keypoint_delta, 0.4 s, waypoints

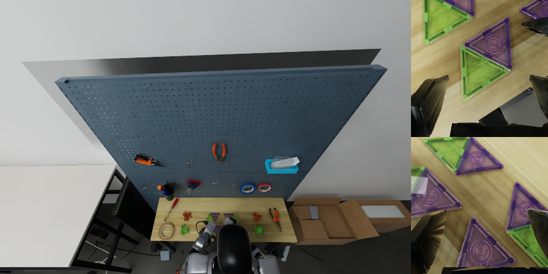R 98 1200 302, -46 68 57, 68 -14 72, 81. L -5 1192 246, 29 87 39, 84 -4 -54, 81. Camera 1237, -3 73 69, 100 4 0

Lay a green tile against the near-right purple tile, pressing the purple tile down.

R591468477531510544591533472 L533487532498507476518491516
